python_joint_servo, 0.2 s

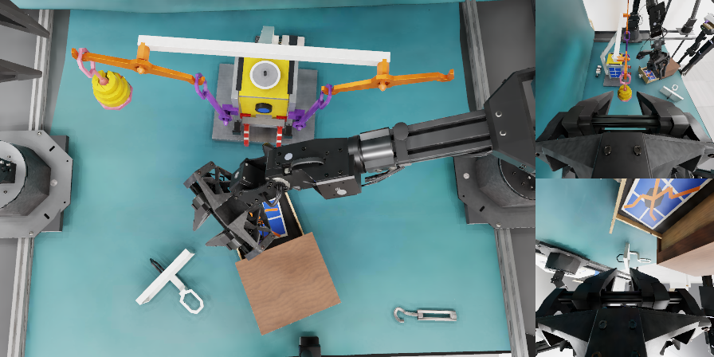R joints 4 23 1 28 32 123, -103 94 115, -30 55 -78, -76 -63 -15, 26. L joints 90 -46 43 120 -95 -92, 114 290 308, -6 -86 -51, -100 6 2, 49. Camera -150 0 778, 20 -1 -98, -2 -100 0
right.servo_j([0.069, 0.409, 0.018, 0.496, 0.559, 2.140])
right.gripper.move(0.026)
left.servo_j([1.569, -0.797, 0.743, 2.097, -1.664, -1.602])
left.gripper.move(0.049)

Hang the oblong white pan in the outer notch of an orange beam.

right.servo_j([0.067, 0.502, -0.182, 0.431, 0.752, 2.212])
left.gripper.move(0.050)
